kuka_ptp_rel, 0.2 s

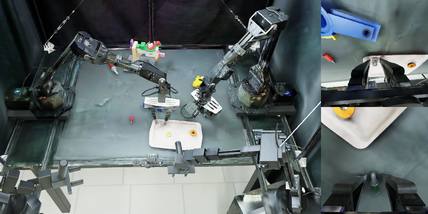R joints 19 0 51 -2 41 -17, -74 -243 19, 3 -4 -100, 79 62 0, 31. L joints -7 42 -18 -15 66 -86, -116 -39 26, -25 1 -97, -9 -100 1, 28. Camera -883 -16 1017, 65 -2 -76, -2 -100 0

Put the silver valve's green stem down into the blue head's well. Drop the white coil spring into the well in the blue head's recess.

R: PTP_REL {A1 0.15, A2 -0.14, A3 0.13, A4 0.01, A5 0.02, A6 0.13}
R: GRIP(30.3)
L: PTP_REL {A1 -0.08, A2 0.05, A3 -0.04, A4 0.00, A5 0.04, A6 -0.05}
L: GRIP(28.8)
